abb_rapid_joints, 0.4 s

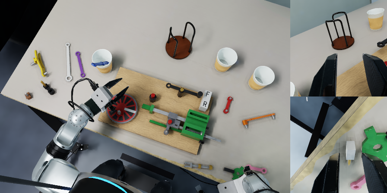R joints -20 -89 32 9 -30 -36 53, 218 -330 28, 11 -10 -99, 74 68 1, 23. L joints 1 28 5 -36 -12 23 -18, 314 147 159, 92 -38 -9, -39 -88 -25, 28. Camera 61 -52 944, 30 14 -94, 43 -90 0
T_ROB_R: MoveAbsJ [-20.2,-89.1,31.8,9.4,-29.8,-36.3,53.3], vmax, fine, tool0;
T_ROB_R: g_MoveTo 22.9;
T_ROB_L: MoveAbsJ [0.5,27.9,4.5,-35.5,-12.3,23.4,-18.2], vmax, fine, tool0;
T_ROB_L: g_MoveTo 28.5;

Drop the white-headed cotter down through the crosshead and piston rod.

T_ROB_R: MoveAbsJ [-21.4,-86.8,32.6,11.0,-31.7,-36.8,53.2], vmax, fine, tool0;
T_ROB_R: g_MoveTo 16.2;
T_ROB_L: g_MoveTo 30.0;
